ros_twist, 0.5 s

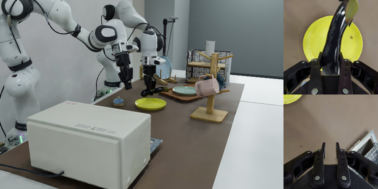R 413 -152 167, 32 -25 -91, 72 -56 41, 27. L 443 67 80, 2 2 -100, 68 -74 0, 38. Camera 999 -1325 537, -38 87 -30, 92 40 0

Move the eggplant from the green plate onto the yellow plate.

right_twist: {linear: {x: 0.000, y: 0.000, z: 0.000}, angular: {x: 0.00, y: 0.00, z: 0.00}}
right_gripper: {position: 0.026}
left_twist: {linear: {x: -0.009, y: -0.018, z: -0.016}, angular: {x: -0.01, y: 0.00, z: 0.01}}
left_gripper: {position: 0.000}
